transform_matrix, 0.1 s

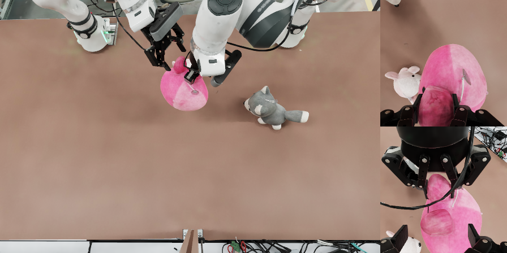R 406 -35 394, 30 45 -84, 84 -55 1, 88. L 446 26 366, -12 -17 -98, 83 -56 0, 46. Camera 875 27 1041, -34 -3 -94, 0 100 -3
right matrix: 0.455 0.837 0.303 0.406 0.707 -0.547 0.449 -0.035 0.542 0.009 -0.841 0.394; gripper: 0.088
left matrix: 0.548 0.828 -0.119 0.446 0.809 -0.561 -0.173 0.026 -0.210 -0.001 -0.978 0.366; gripper: 0.046

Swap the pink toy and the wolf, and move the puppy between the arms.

right matrix: 0.448 0.839 0.309 0.410 0.703 -0.544 0.459 -0.026 0.553 0.011 -0.833 0.381; gripper: 0.089
left matrix: 0.547 0.829 -0.118 0.446 0.811 -0.560 -0.172 0.026 -0.209 -0.002 -0.978 0.366; gripper: 0.006
